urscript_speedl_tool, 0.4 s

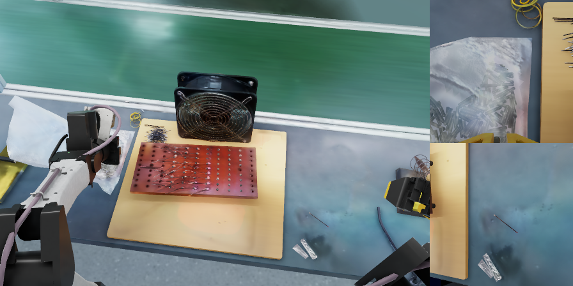R 390 742 346, -39 76 52, 85 52 -12, 94. L -273 854 558, 1 73 69, 100 4 -7, 5. Camera 968, 0 84 55, 100 0 0

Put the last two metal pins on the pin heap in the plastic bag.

speedl(in_tool([0.000, 0.000, 0.000, 0.00, 0.00, 0.00]), a=5) # right
rq_move(0) # right
speedl(in_tool([-0.031, -0.051, 0.051, 0.02, -0.11, -0.07]), a=5) # left
rq_move(254) # left
